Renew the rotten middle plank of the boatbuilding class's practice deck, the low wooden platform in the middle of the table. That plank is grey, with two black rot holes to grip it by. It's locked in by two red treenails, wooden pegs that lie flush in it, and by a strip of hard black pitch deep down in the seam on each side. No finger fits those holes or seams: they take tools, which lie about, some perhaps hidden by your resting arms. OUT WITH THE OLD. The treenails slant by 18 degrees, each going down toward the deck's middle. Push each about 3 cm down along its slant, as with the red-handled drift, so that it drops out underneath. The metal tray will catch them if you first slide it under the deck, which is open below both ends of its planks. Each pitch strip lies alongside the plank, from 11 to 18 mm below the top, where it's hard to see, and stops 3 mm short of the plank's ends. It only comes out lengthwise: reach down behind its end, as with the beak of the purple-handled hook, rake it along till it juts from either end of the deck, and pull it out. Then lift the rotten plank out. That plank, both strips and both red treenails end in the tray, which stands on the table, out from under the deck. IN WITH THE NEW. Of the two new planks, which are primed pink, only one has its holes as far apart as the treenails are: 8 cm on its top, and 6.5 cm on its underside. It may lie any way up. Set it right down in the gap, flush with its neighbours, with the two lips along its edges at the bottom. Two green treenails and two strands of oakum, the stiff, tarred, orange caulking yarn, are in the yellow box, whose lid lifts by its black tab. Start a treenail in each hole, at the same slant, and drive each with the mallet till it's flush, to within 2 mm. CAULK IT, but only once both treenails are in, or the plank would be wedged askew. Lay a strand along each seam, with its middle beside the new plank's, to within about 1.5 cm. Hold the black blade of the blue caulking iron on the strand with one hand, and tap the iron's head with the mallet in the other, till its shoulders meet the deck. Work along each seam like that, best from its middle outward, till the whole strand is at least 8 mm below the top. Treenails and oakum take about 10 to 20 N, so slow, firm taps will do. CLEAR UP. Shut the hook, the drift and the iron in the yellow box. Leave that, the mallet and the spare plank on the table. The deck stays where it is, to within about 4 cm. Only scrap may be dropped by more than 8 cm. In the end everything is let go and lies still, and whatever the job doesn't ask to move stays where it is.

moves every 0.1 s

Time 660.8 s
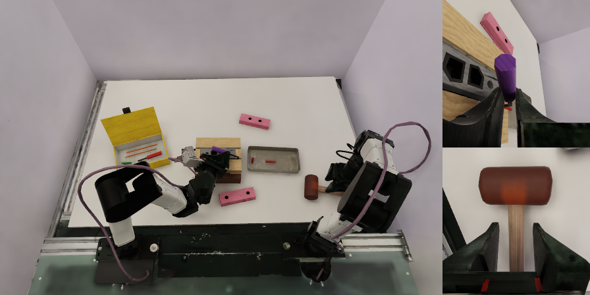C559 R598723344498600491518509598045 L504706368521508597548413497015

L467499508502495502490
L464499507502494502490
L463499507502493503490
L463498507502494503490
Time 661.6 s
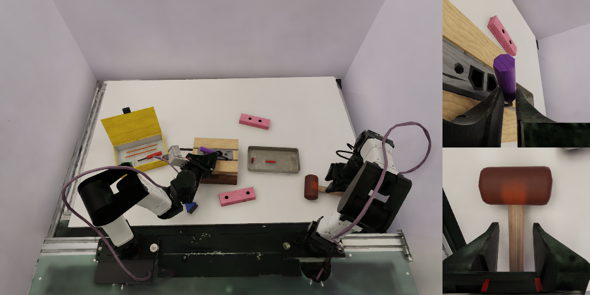C559 R598723344498600491518509598045 L493706367527509596546411495015

L467498510503488504490
L472497511503488504490
L473497511503488504490
L480495505503488504490
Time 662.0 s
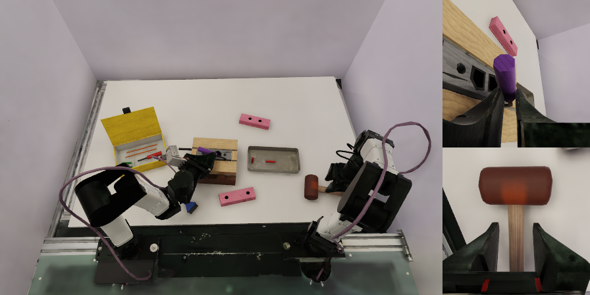C559 R598723344498600491518509598045 L492706367527509596546411495015

L486494499503489505490
L490487499503489504490
L494480500503489504490
L496473501503491502490
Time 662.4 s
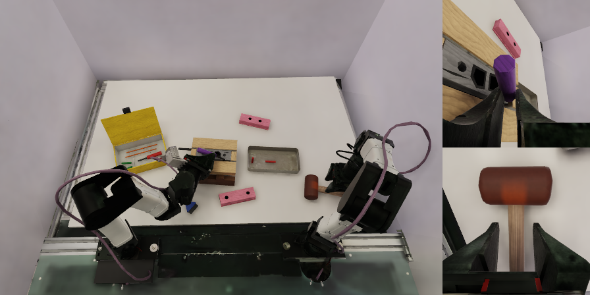C559 R598723344498600491518509598045 L492706366524511597550414497015

L498465501503492501490
L497466502504492498490
L498467503505493496490
L503472503506495494490
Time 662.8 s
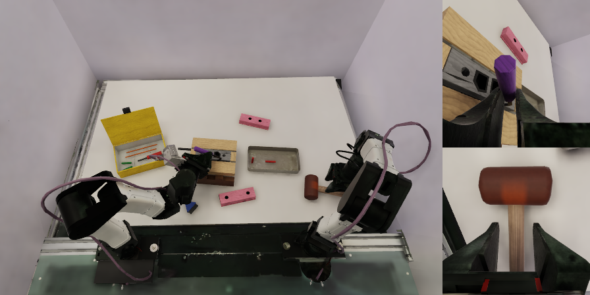C559 R598723344498600491518509598045 L489704366518513598556417501015

L508475503505498493490
L509475503505498492490
L510475503505499492490
L509475503505499492490
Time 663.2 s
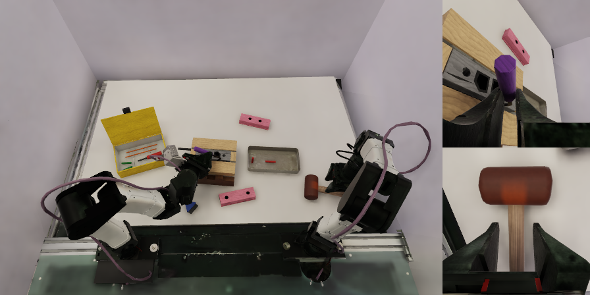C559 R598723344498600491518509598045 L489703366516513598557418502015

L509476503505500491490
L508476503505500490490
L508478503505501490490
L507478503505501490490
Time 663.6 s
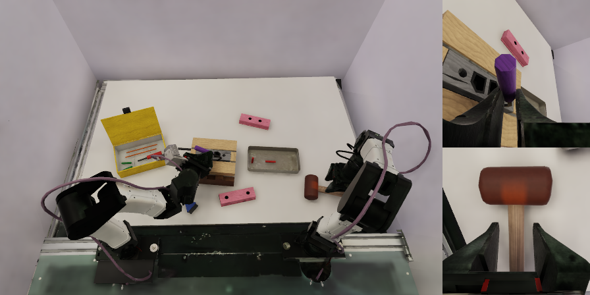C559 R598723344498600491518509598045 L489702366515512598557418501015

L506481502504501491490
L504487501503501493490
L500504497
L498519496496502506490
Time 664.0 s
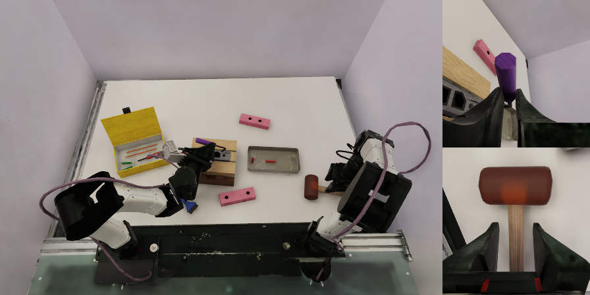C559 R598723344498600491518509598045 L492692368515502599545411495015

L498523496495502508490
L498523496495502508490
L497522496495501507490
L497519497496501506490
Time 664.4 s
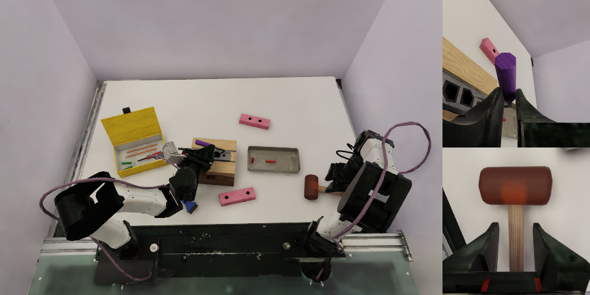C559 R598723344498600491518509598045 L491695367515505599548412497015

L499513498497501504490
L501507499
L501503500
hold
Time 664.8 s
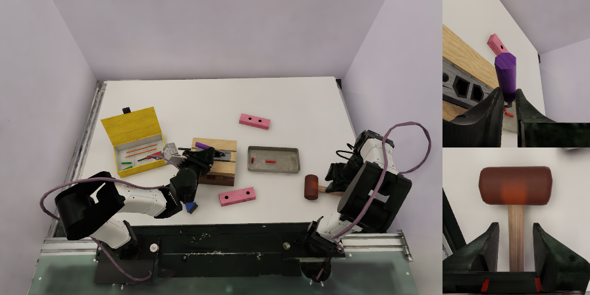C559 R598723344498600491518509598045 L491698367516508598551414499015

hold
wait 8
L499491503501500501490
L498483505501499502490
L498480518499501513490
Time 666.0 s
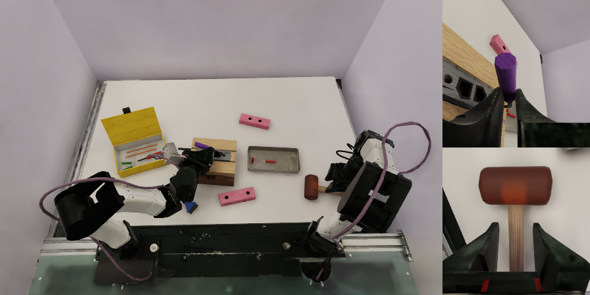C559 R598723344498600491518509598045 L489698368515509598552415500015

L500476530498502523490
L498473542497505533490
L494479544494508541490
L484484540491512547490
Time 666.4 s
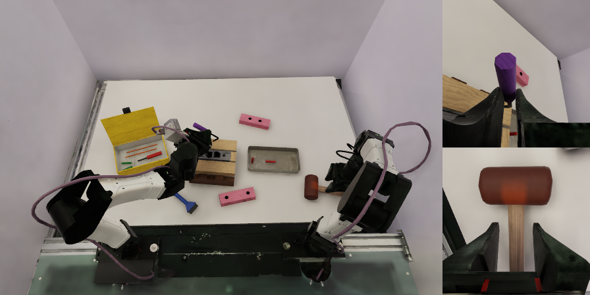C559 R598723344498600491518509598045 L487689382512515598571430502015

L477485535488514549490
L466484525486518549490
L459483515484521548490
L454489504481524546490
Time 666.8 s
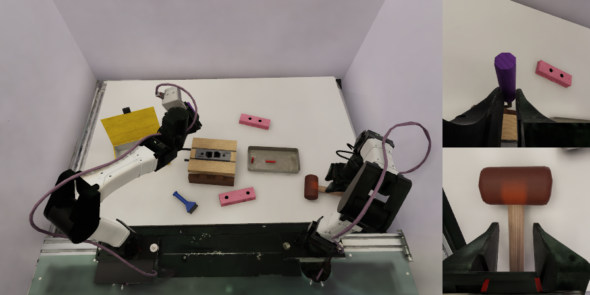C559 R598723344498600491518509598045 L475683394512532594594465500015

L453492497480525544490
L456499489478528541490
L457506485477529539490
L460518482475531537490
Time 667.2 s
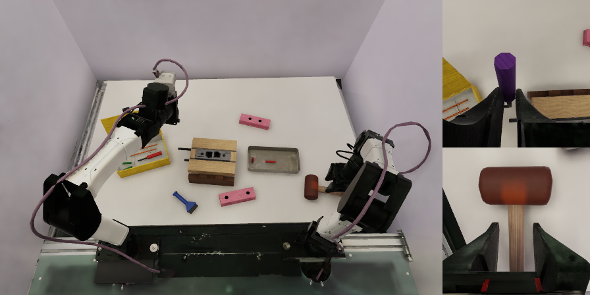C559 R598723344498600491518509598045 L459680395513554583599498485015

L462528480473531536490
L465536476471533533490
L468537475471533531490
L471538473471534527490
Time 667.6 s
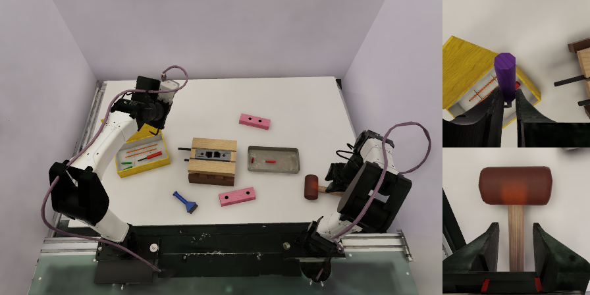C559 R598723344498600491518509598045 L447692390511579560589519458015

L472539472471534524490
L474538470471536519490
L475536468470536514490
L479530467470536509490
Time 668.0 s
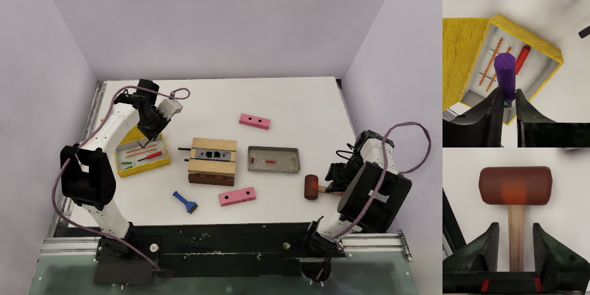C559 R598723344498600491518509598045 L438707383508595530569516429015

L482526467471535504490
L487523468474533500490
L489522469476530497490
L495524476482522496490
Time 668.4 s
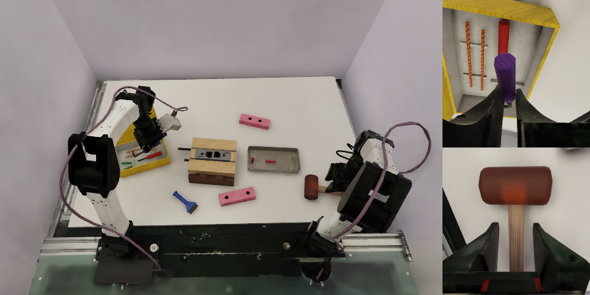C559 R598723344498600491518509598045 L433716376510599503547498412015

L499526483488516496490
L503527488492510497490
L504529489495507497490
L504524492496504498490
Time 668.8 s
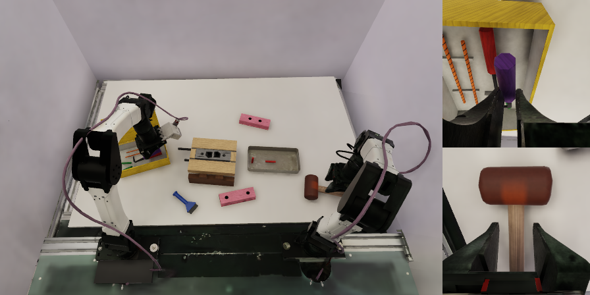C559 R598723344498600491518509598045 L432725373512599496539491409015

L504518494498503498490
L504512496498503498490
L504510495498503498490
L504507494497503498490
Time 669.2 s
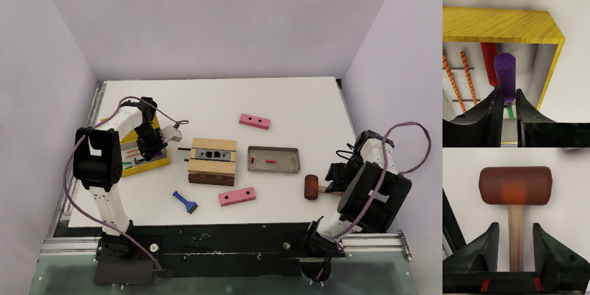C559 R598723344498600491518509598045 L432728374512599497539493408015

L504505492496502498490
L504503491496502498490
L504502491496502498490
L504502491496502498490
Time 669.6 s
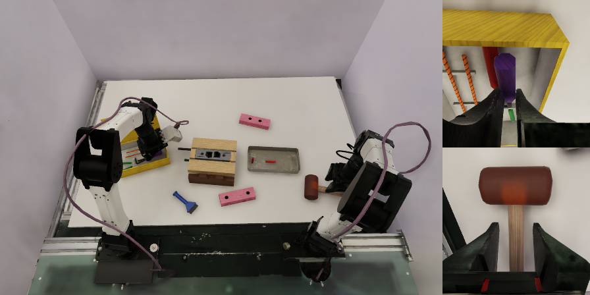C559 R598723344498600491518509598045 L432729375512599498539493408015

L504502490496502498490
L503502490496502498514
L502501491496502499508
L502500493497501499507
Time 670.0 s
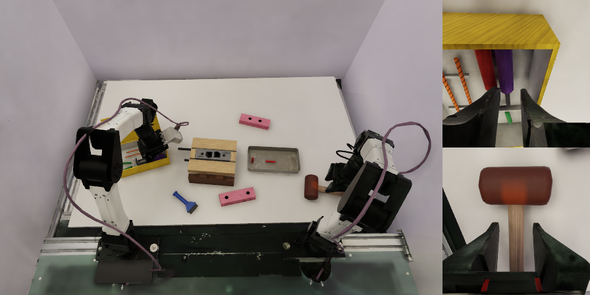C559 R598723344498600491518509598045 L433730373514599495537490408024

L501499496
L501499498
hold
hold
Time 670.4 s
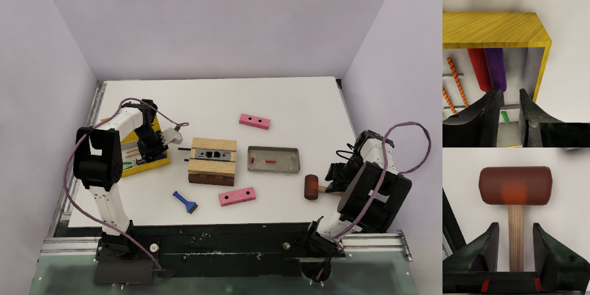C559 R598723344498600491518509598045 L433730372514599493537488408023

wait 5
L500499502
L500499502
hold
L500499502
hold
hold
hold
hold
L500486502
L500473502
L510461498501503495500
L520455492501506489500
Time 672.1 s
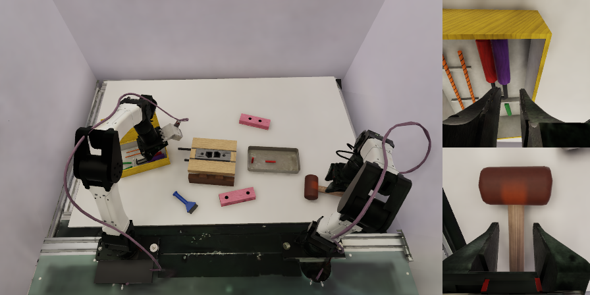C559 R598723344498600491518509598045 L434725373515599494537488408023

L536463482502511477492
L549471477504514467492
L558477475507517460489
L563483470508518457494
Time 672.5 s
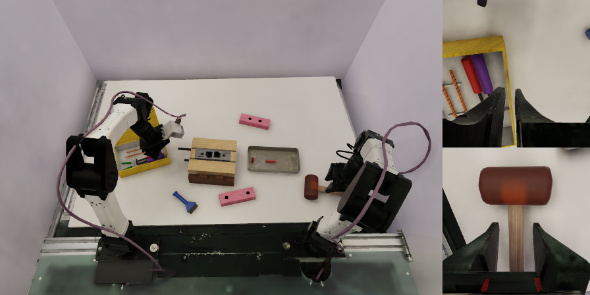C559 R598723344498600491518509598045 L444717368540592494523484404012

L562482473510518456494
L561478478513517456500
L554474483514515459500
L548472484514513462500
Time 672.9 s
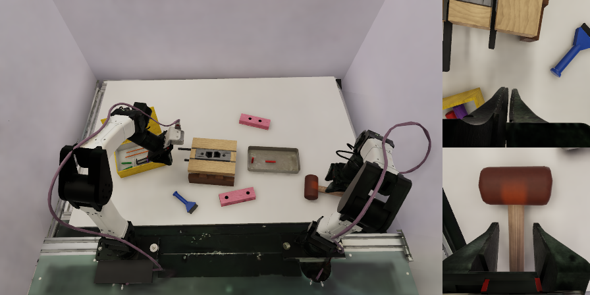C559 R598723344498600491518509598045 L459713361569572494505487401007

L540475486513511468493
L534478487512510472493
L525490490509507479500
L518500493507505484500
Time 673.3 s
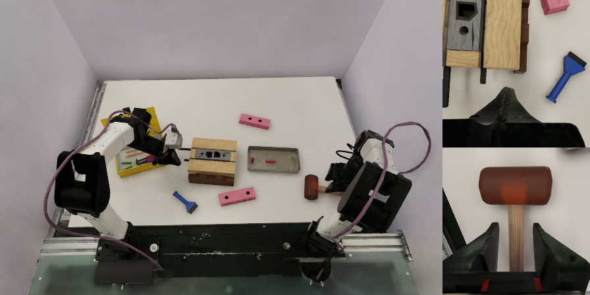C559 R598723344498600491518509598045 L466710358582556493495495400000

L512508495505503489500
L509511497504503492500
L507513498503502494500
L506515498502502495500
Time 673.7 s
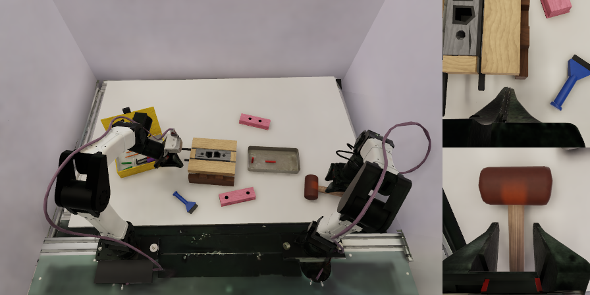C559 R598723344498600491518509598045 L467713358585553494494498400000

L506513497501502496500
L506508496501501496500
L505503496501501496500
L505501495500501496500
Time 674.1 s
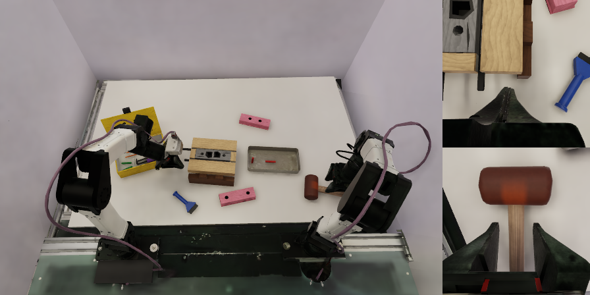C559 R598723344498600491518509598045 L467716359585553494494499400000

L505499494500501496500
L505499494499501496500
L505499494499501496500
L504498496
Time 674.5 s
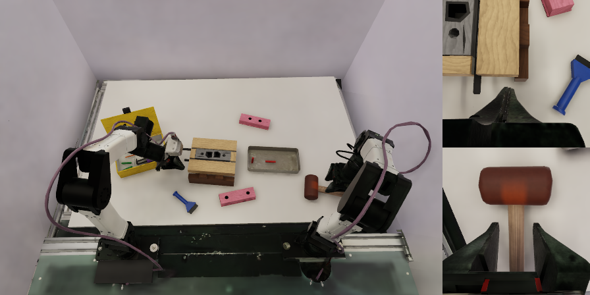C559 R598723344498600491518509598045 L468716357586551493493499400000

L502498498
hold
hold
hold
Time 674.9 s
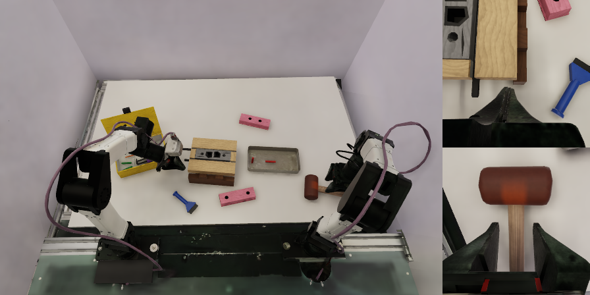C559 R598723344498600491518509598045 L469716357587549493493498400000

hold
L502500500
L505499500
L508499499
L509499500
L507499501
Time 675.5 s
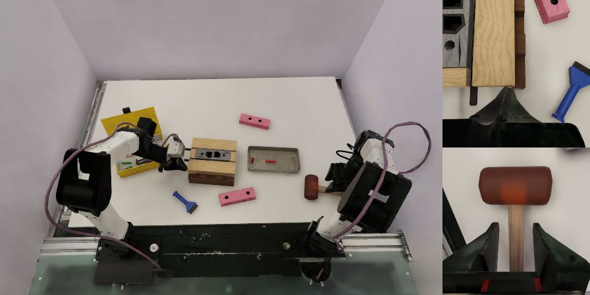C559 R598723344498600491518509598045 L471716356587549492491500400000

L506499502
L505499501
L506499501
L508499501
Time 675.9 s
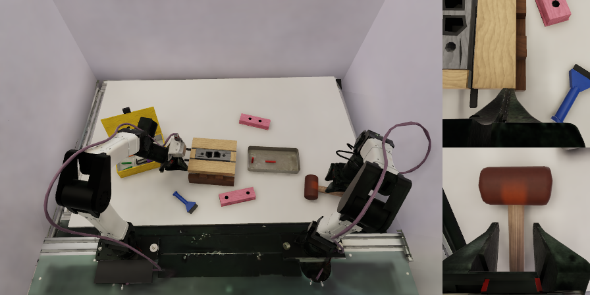C559 R598723344498600491518509598045 L472716356587549493493499400000

L509499501
L511499501
L513499500
L515499500
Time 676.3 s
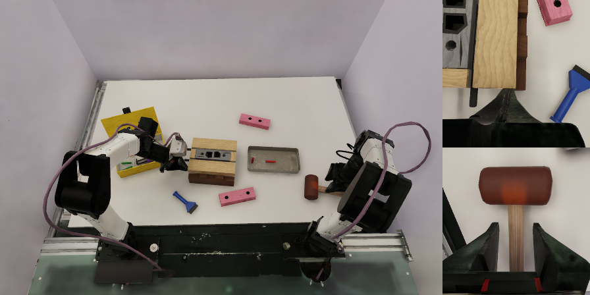C559 R598723344498600491518509598045 L472716356586551494495498400000

L516499500502503499500
L517499500502503499500
L517499500502503498500
L518498501502503498500
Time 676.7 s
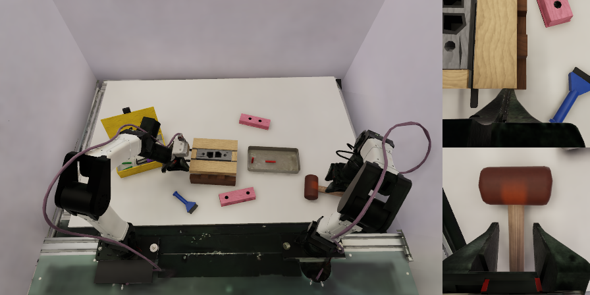C559 R598723344498600491518509598045 L473717356585552494495497400000

L518498501502503497500
L518498501502503497500
L519497501502503497500
L519497501503503497500
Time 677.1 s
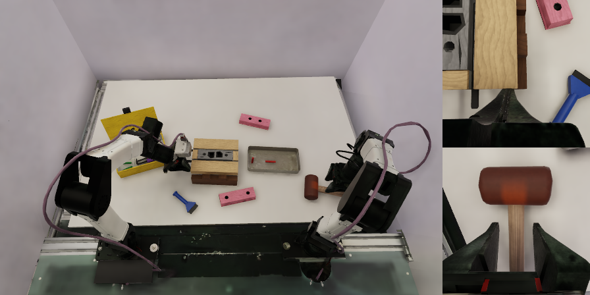C559 R598723344498600491518509598045 L475717356585553494495497400000

L520497501503503496500
L519497501503503496500
L520496502503503496500
L518495502503503496500
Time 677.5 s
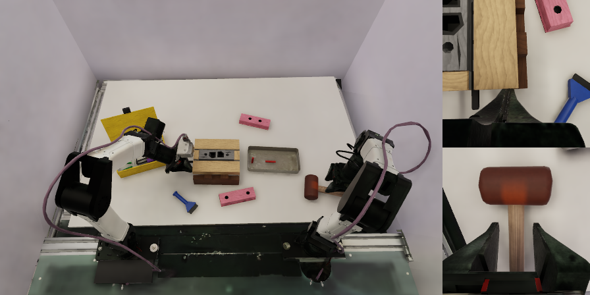C559 R598723344498600491518509598045 L476717356585553494495496400000

L517495502503503496500
L515495502504503496500
L515495503504503496500
L514495503504503496500
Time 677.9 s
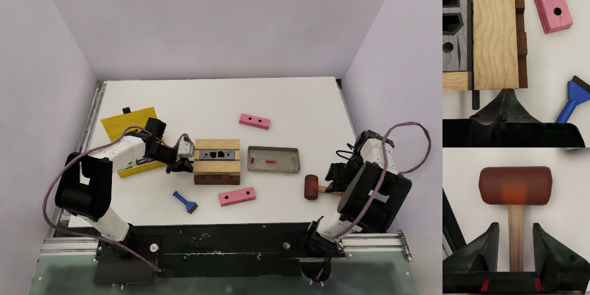C559 R598723344498600491518509598045 L477717356585553494496496400000

L514496503504503496500
L508496504504503496500
L503495505504503496500
L499495506504503496500
L494495506503502496500
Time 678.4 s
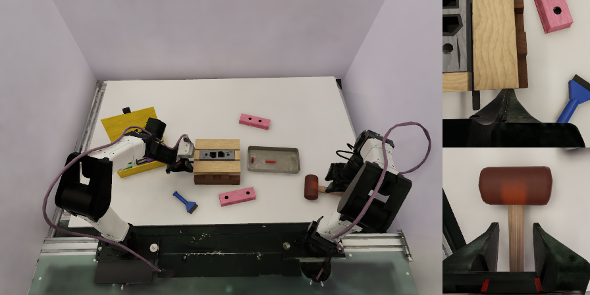C559 R598723344498600491518509598045 L477717355585553494494498400000

L491492505502502496500
L489490505501501497500
L490483506
L492474508
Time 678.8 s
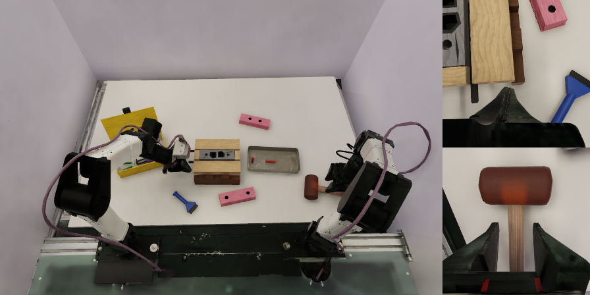C559 R598723344498600491518509598045 L475715355586550492492499400000

L494468508
L494466507
L494474505
L495483504
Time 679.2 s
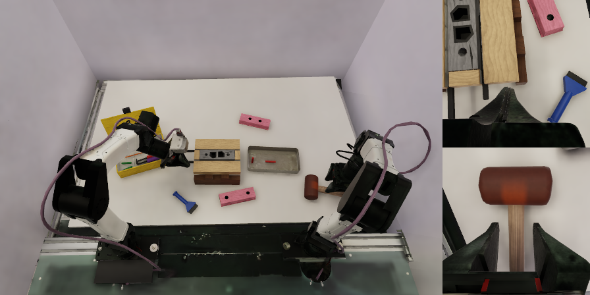C559 R598723344498600491518509598045 L474708356586550492491500400000

L496490504
L496492505
L497492507
L497492508
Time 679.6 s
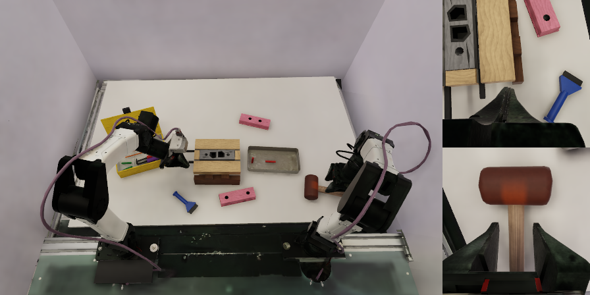C559 R598723344498600491518509598045 L474708355586550492491499400000

L498493508
L498495505
L499498502
hold
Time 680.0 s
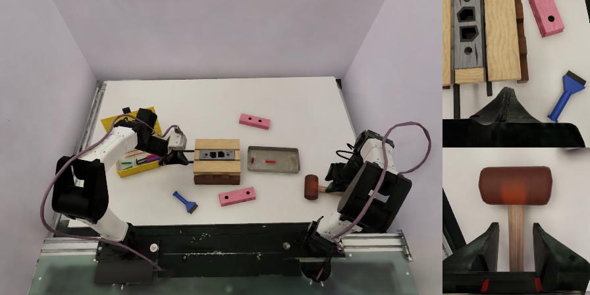C559 R598723344498600491518509598045 L473706357586550493492500400000

hold
hold
L499502515501498509514
L498504530501497517510
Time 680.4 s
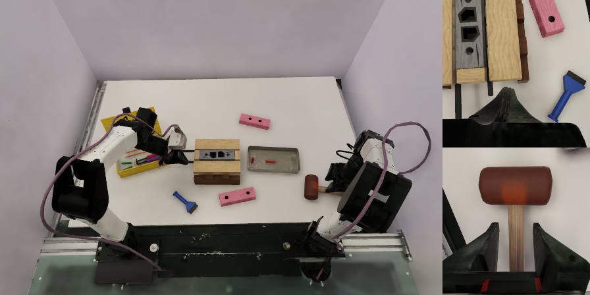C559 R598723344498600491518509598045 L473704359586551494493501400006

L495508545501495526519
L492518549499493532508
L490532536496492530511
L488538524495493527505
